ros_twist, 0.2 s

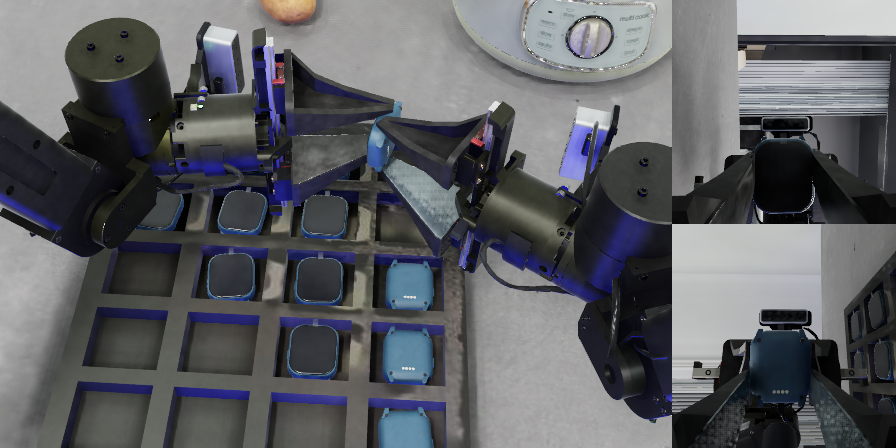R 380 3 158, 43 90 -1, 0 0 -100, 38. L 398 17 159, 25 -97 1, 0 1 100, 38. Camera -34 -38 625, 58 11 -80, 19 -98 0

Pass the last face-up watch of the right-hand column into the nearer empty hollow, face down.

right_twist: {linear: {x: 0.003, y: -0.001, z: 0.004}, angular: {x: 0.00, y: 0.00, z: 0.00}}
right_gripper: {position: 0.028}
left_twist: {linear: {x: 0.000, y: 0.002, z: 0.000}, angular: {x: 0.00, y: 0.00, z: 0.00}}
left_gripper: {position: 0.030}
